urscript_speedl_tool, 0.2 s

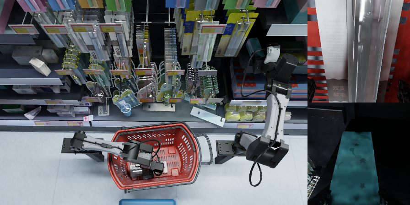R 444 874 600, -16 36 92, 99 1 17, 39. L -74 1529 189, -2 100 0, 12 1 -99, 87. Camera 1607, -2 92 39, 100 2 0

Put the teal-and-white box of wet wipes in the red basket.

speedl(in_tool([0.006, 0.000, -0.005, -0.02, -0.01, -0.02]), a=5) # right
rq_move(168) # right
speedl(in_tool([-0.001, -0.007, -0.010, 0.02, 0.01, -0.01]), a=5) # left
rq_move(14) # left
